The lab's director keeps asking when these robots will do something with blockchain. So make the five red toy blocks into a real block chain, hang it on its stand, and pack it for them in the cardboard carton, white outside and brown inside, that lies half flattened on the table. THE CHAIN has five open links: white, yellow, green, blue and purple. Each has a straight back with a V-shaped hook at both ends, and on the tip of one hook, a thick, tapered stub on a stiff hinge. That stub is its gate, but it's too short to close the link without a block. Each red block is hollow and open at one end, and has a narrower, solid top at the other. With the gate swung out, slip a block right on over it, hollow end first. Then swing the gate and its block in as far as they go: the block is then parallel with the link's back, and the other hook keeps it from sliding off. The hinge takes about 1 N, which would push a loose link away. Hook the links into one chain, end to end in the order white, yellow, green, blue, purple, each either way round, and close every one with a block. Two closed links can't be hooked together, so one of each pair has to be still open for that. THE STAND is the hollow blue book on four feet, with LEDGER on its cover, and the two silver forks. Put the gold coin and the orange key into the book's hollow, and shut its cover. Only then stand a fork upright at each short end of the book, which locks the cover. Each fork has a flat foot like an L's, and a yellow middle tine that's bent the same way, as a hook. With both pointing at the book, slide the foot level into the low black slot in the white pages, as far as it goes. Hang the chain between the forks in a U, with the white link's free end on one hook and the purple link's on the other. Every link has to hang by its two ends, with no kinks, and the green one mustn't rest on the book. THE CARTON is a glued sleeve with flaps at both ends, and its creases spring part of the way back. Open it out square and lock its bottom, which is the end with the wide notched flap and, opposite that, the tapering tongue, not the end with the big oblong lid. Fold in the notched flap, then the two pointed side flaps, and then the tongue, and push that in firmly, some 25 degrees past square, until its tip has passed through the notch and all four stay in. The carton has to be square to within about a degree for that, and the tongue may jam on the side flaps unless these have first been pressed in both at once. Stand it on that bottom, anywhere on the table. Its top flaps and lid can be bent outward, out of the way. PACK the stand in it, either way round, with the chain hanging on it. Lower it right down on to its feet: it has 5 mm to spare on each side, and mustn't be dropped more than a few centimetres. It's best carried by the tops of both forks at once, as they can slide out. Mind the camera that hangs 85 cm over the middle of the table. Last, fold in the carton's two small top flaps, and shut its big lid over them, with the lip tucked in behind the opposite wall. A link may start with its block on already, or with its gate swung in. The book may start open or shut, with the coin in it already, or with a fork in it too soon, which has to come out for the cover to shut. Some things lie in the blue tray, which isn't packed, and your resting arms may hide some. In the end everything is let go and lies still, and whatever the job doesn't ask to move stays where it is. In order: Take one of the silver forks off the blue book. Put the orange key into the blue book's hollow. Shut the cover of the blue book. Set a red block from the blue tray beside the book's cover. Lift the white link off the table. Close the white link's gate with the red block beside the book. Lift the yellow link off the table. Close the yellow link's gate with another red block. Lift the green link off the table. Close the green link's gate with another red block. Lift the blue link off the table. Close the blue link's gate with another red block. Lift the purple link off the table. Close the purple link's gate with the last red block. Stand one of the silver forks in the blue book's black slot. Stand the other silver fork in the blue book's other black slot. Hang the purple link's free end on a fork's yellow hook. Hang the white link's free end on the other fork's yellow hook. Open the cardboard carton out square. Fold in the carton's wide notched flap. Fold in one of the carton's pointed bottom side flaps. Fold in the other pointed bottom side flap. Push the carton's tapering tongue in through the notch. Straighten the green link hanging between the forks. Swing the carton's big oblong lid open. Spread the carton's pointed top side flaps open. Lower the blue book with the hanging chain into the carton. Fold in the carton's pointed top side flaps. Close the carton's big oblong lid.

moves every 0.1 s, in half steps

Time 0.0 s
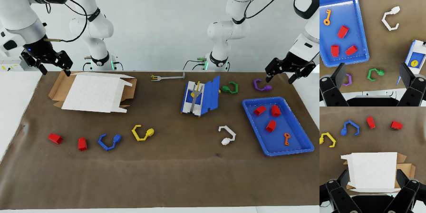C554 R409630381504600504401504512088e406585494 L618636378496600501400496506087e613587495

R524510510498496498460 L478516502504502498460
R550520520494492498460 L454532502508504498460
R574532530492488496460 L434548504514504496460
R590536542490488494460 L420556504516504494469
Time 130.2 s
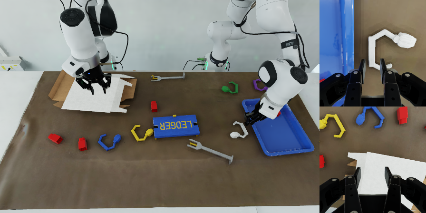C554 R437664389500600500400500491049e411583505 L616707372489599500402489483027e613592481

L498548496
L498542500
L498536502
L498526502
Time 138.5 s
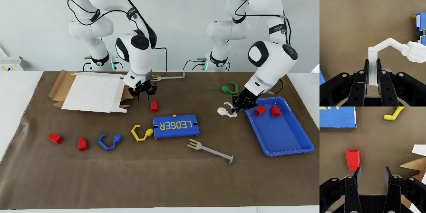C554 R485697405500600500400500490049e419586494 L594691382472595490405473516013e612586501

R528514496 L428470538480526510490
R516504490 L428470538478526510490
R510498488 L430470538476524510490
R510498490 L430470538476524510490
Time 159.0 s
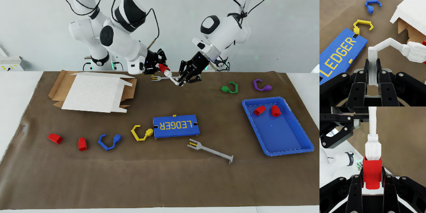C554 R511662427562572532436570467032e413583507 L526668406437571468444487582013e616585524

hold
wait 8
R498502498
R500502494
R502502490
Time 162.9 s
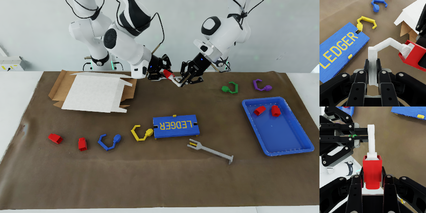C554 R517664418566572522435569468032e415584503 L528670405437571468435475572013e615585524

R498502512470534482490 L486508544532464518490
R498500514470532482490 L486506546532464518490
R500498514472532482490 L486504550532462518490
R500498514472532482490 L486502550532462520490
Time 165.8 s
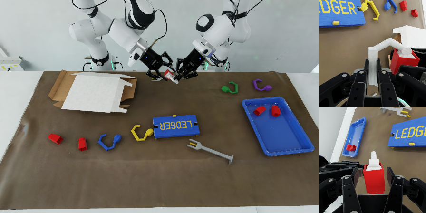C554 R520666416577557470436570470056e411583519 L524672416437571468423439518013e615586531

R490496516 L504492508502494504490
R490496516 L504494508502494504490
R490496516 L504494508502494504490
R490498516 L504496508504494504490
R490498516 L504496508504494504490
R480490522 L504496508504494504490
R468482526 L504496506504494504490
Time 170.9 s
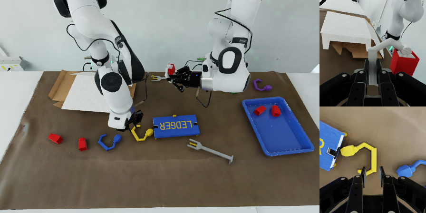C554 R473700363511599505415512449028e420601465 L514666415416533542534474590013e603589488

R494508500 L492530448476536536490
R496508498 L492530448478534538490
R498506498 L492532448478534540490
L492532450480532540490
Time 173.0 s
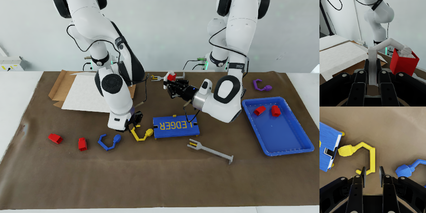C554 R472701363510599506415511449028e420601464 L510667409425514564566513574013e595604465

L504526482
L504526482
L504526484
R502514502 L504526484
R502530502 L504524486
R504550504 L502520488
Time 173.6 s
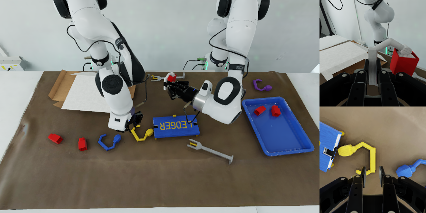C554 R472702363509599507415511449028e420602464 L510668408425513564566513574013e595605464

R506562504 L502518488
R504554502 L502514490
R504548504 L500510492
R502540504 L500506496
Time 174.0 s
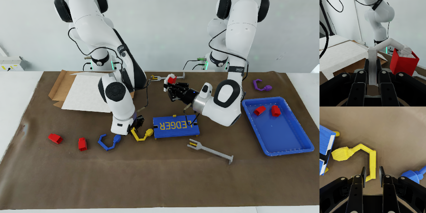C554 R473710363509599508415512449028e421604461 L511669407425512564566513574013e595606462

R500536506 L500504498
R500526506
R500524506
R500522504
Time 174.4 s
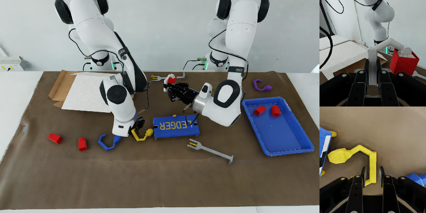C554 R474714363509599508415512449028e421605460 L510669407425512564566513574013e595606462

R498524504
R498522504
R498522506
R500524506
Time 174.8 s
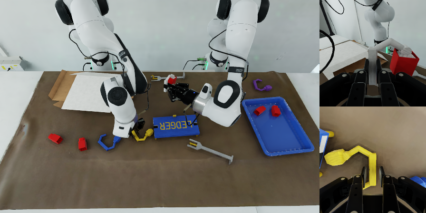C554 R474716363509599508415512449028e422606459 L511670407424512564566513574013e595606462

R500520506
R498514504
R498510504
R496506504
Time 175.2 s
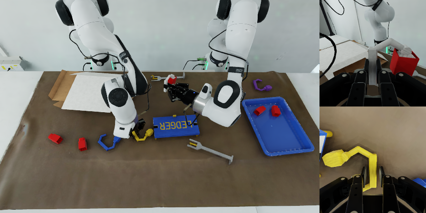C554 R474718363509599508415512449028e422606459 L511670407425512564566513574013e595606462

R496504504
R496504504
R498504504
R498504504
R496504506
R496502506
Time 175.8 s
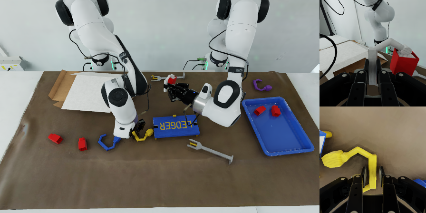C554 R474718363509599507415512449028e422606459 L511670407425512564566513574013e595606462

R496502506
R496502504
R496500504
R496500506
R496498506
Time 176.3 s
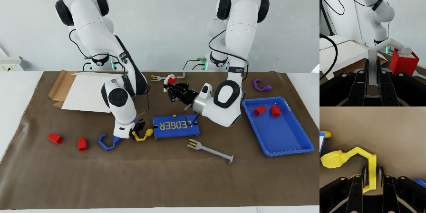C554 R474719363510599507415512449028e422606459 L511670407425512564566513574013e595606462

R496498506
R496498506
R496498506
R496498506
R496498506
R494496508
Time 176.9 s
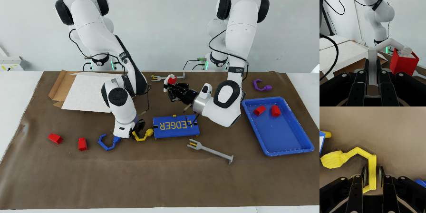C554 R474719363510599506415511449028e422606459 L511670407425512564566513574013e595606462

R492496510
R492496510500502502472
R494496510500502500472
R494496508500500500473
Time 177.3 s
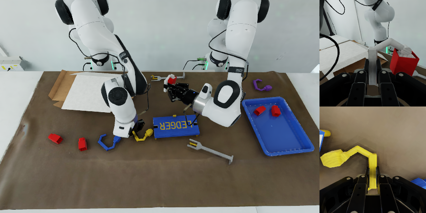C554 R474719364509599506414511449014e422606460 L511670407425512564566513574013e595606462

R496496506500500500486
R496496506502500500486
R496496506502500500486
R496496506
R496496506
R496496506
R496496506
R496496506
R496496506
R498496504
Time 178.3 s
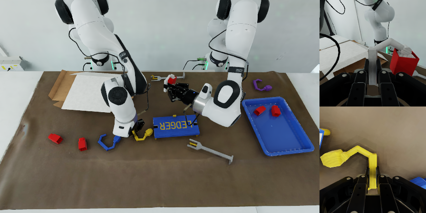C554 R473719364509599506414511449014e422605460 L511670407425512564566513574013e595606462

R498496504
R500496502
R500496500
R500496500
R500496498
R502496498
R502496498
R502496498
R502496498
R502496498
R502496498
R502496498
hold
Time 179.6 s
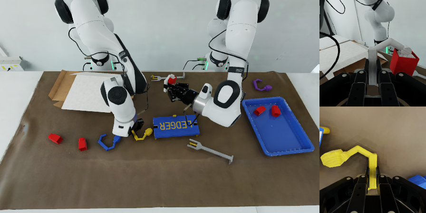C554 R473718364509599506414511450014e421605460 L511670407425512564566513574013e595606462

hold
hold
R504500500
R504500500
R504500500
R504500500
R504500500
R504500500
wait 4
R502486498
R502470498
R502440500
R504414500500498498490
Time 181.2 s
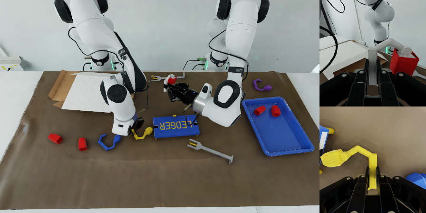C554 R473714364509599506414511449014e421604462 L511670407425512564566513574013e595606462

R510400506502490494490
R516394512504484488490
R526408520508474482490
R530422524512466480490
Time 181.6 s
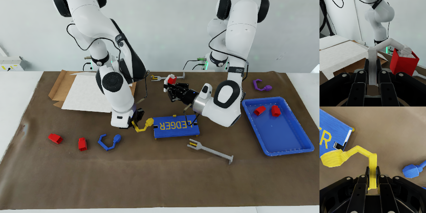C554 R475698367513599510420517443014e419600465 L511670407425512564566513574013e595606462

R536438526514460476490
R540446526514458474490
R542450524512458470490
R542450522512458470490
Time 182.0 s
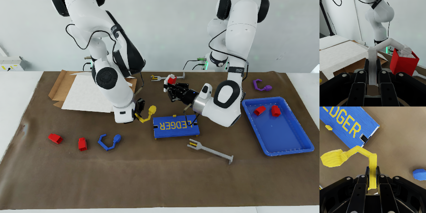C554 R481688373522595521437530429014e418600466 L511670407425512564566513574013e595606462

R544452520510458468490
R546452520510458466490
R548454518510458464490
R548456516510458464490
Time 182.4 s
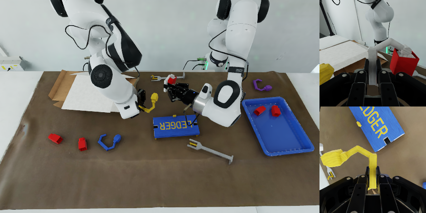C554 R486679379531590532460542419014e416600465 L511670407425512564566513574013e595606462

R548458514510460462490
R548458514508462460490
R548458514508464458490
R546456514506464458490
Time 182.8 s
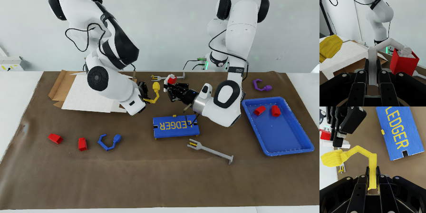C554 R492670384539582542486551415014e415601463 L511670407425512564566513574013e595606462

R546456514506464458490
R548454514506466456490
R548456516504468454490
R548456516504468454490
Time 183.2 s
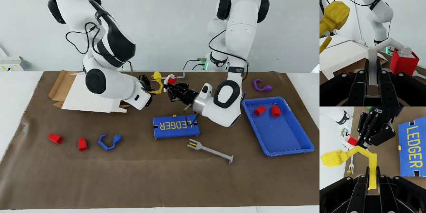C554 R498662388547572551512552415014e414603461 L511670407425512564566513574013e595606462

R546456516504470454490
R546454516504472452490
R546454516502472452490
R544456516502474450490
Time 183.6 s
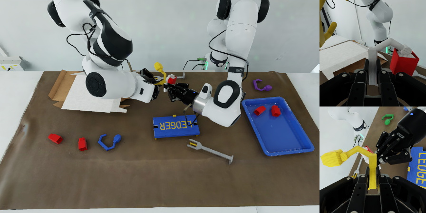C554 R504653393553561559537546419014e413605459 L511670407425512564566513574013e595606462

R544454516502474450490
R544454516502476450490
R546460516502478448490
R548464514502480448490
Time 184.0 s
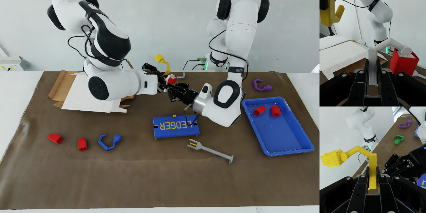C554 R510644398558548566558533425014e413607457 L511670407425512564566513574013e595606462

R554486508502482448490
R558502504500484448490
R566522498500486446490
R568534492502488448490
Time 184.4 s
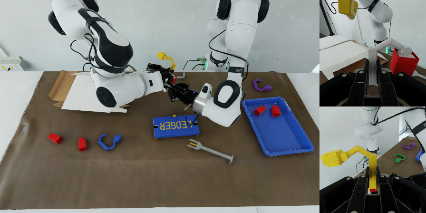C554 R517642401561534571571515432014e412610453 L511670407425512564566513574013e595606462

R558534488502494460490
R554534486504496466490
R552530486502498470490
R550526488502498474490
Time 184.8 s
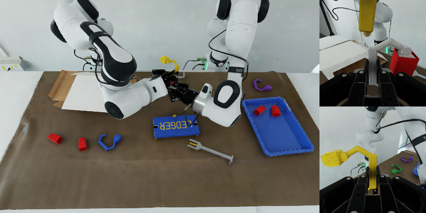C554 R522645402563523574576501435014e413615449 L511670407425512564566513574013e595606462

R550526488502498476490
R542522486502500484490
R540522484502502486490
R538524484504502486490
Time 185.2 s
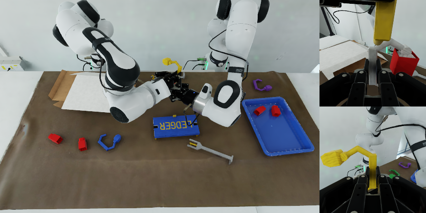C554 R526646402563519575577494437014e414618447 L511670407425512564566513574013e595606462

R538524486504502486490
R540526488504500484490
R540526486504500486490
R536524486504502490490
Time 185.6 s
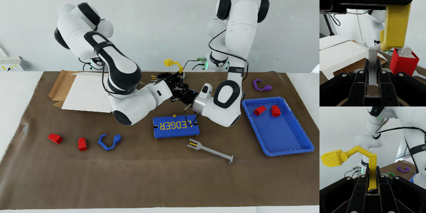C554 R528647402563515576578489438014e415620446 L511670407425512564566513574013e595606462

R530522486504504494490
R526520486504504496490
R524520486504504498490
R524518488504504498490
R524520488504504498490
R524520488504504498490
R522520488504504498490
R522520488506504498490
R522520488506504498490
R522522488506504498490
R522522488504504500490
R522522488504504500490
R522522488504504500490
R522522488504504500490
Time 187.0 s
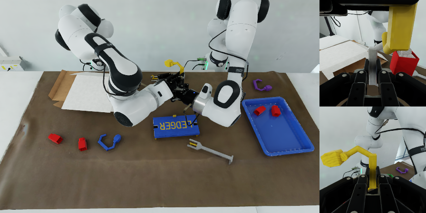C554 R529647402564514576577487438014e415622445 L511670407425512564566513574013e595606462

R522522488504504500490
R520520490
R516514492
R508508494
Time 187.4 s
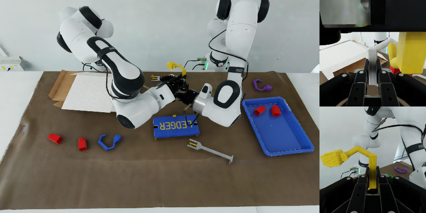C554 R531650401565513575576488437014e416623444 L511670407425512564566513574013e595606462

R502502496
hold
R496496498
R498496500
R498496500
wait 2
R492502506502502502490
R488508510
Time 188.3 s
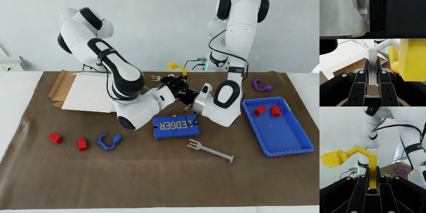C554 R532650400565512575576487436014e416624444 L511670407425512564566513574013e595606462

R484514514504504500490
R478520520
R472524522
R468524526
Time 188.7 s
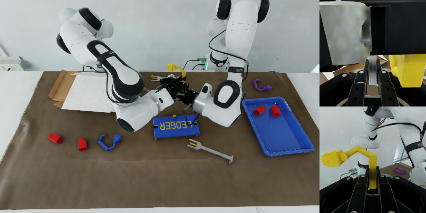C554 R531652401566509575576488435014e415624444 L511670407425512564566513574013e595606462

R466520528
R466514532
R466510536496502504490
R466510538496502506490
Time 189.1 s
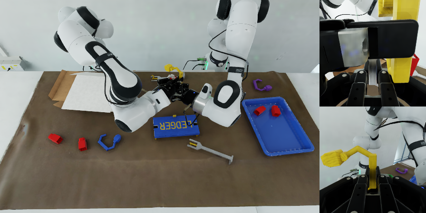C554 R528654402565508575576488435014e413623444 L511670407425512565566513574013e595606462

R464508536496502506490
R464506536496502504490
R466502536
R468498536
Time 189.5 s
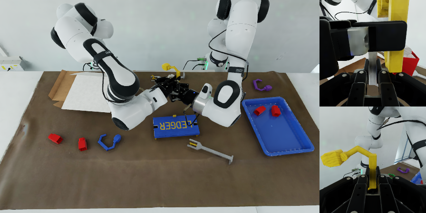C554 R525655404565509575576489436014e411620446 L511670407425512565566513574013e595606462

R472498532
R474496532
R474494534
R472492534
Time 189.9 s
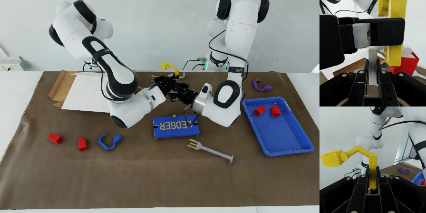C554 R524654406565509575576488436014e410618447 L511670407425512565566513574013e595606462

R472490532
R474490528
R478490524
R480492522
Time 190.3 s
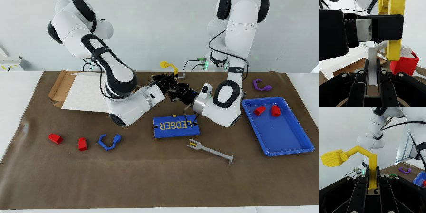C554 R523654407565509575576489436014e409616448 L511670407425512565566513574013e595606462

R482492520
R482494520
R482494520
R482494520
R482494520
R482494520
R484494518
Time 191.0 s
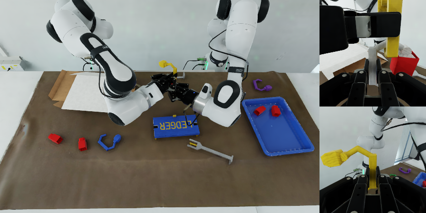C554 R522653408566510575575488435014e408615449 L511670407425512565566513574013e595606462

R490498516
R496500514
R502502510
R502504510
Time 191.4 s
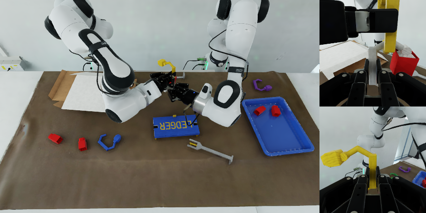C554 R521653409566511574575488435014e407612451 L511670407425512564566513574013e595606462

R502504510
R502504510
R502504510 L500502500500500498520
R502504510 L500502500500500498520
